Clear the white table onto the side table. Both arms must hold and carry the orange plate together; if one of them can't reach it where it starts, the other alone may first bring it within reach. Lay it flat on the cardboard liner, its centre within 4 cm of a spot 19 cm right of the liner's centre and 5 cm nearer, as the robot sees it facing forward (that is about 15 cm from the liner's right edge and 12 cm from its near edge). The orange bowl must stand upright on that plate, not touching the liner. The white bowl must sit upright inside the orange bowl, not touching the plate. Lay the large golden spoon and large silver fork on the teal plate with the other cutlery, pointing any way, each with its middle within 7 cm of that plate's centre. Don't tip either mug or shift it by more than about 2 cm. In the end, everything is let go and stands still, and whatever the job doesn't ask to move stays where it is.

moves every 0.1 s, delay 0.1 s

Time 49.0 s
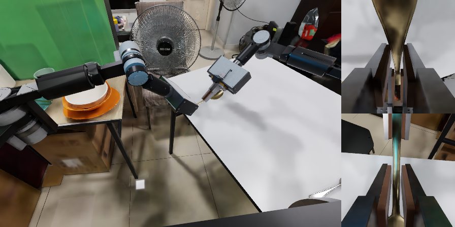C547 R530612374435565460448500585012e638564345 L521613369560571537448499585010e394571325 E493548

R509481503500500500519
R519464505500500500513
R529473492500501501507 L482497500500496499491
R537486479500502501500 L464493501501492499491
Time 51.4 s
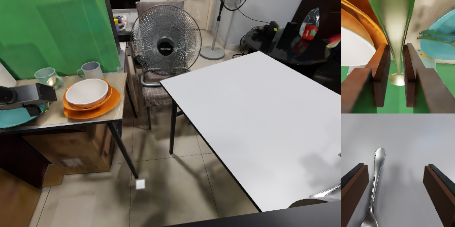C547 R623606300429564472463500593048e704557245 L378602363478573565406502466010e315565296 E493548

R518501486e498513477 L436502493497479499491
R502500500 L437502493497479500491
L444509494497482500491
L453516497498485499491
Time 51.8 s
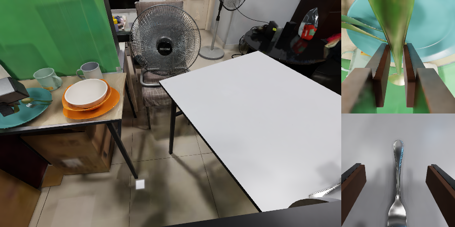C547 R627606297428564473464500593049e703559237 L354603360462576553419500441010e308566288 E493548

L465526499499492500491
L475533501
L483531500
L488527500
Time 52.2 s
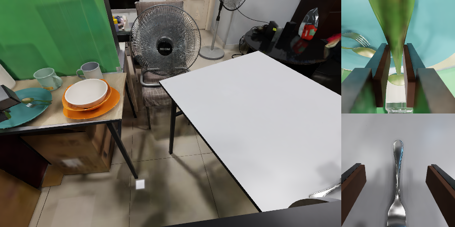C547 R627606297428564473464500593049e703559237 L339616360457576548425500433010e303572280 E493548

L494520500
L498514499
L500508499500500500514
L500503499500500500514e501507499
